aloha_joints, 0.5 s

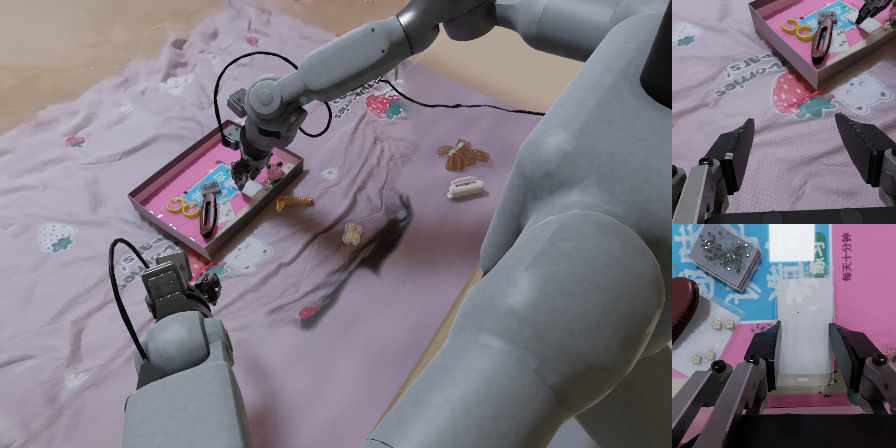R joints 14 77 -75 62 138 -23 51, 645 -16 12, 34 0 -94, 0 -100 0, 38. L joints -45 -5 110 -114 -77 8 -1, 479 281 139, 64 -37 -67, -50 -86 0, 60. Camera 18 476 858, 37 -49 -79, -79 -61 0
[-0.790, -0.091, 1.927, -1.994, -1.343, 0.147, -0.020, 0.59, 0.252, 1.344, -1.303, 1.074, 2.411, -0.400, 0.899, 0.38]

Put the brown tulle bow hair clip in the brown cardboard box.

[-0.790, -0.091, 1.927, -1.994, -1.343, 0.147, -0.020, 0.60, 0.256, 1.343, -1.300, 1.080, 2.413, -0.399, 0.905, 0.53]
